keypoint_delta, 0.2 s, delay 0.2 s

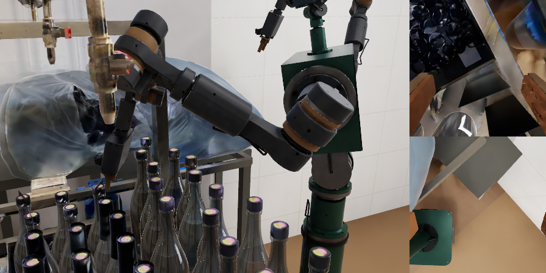R 237 158 1643, -36 93 10, 32 2 95, 72. L -268 467 1004, -27 96 2, 4 -1 100, 51. Base. Head 34 40. Camera 606, 0 31 95, 100 0 0

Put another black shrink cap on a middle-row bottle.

R500500500 L518520505498500497498500506 B500500500 E499500
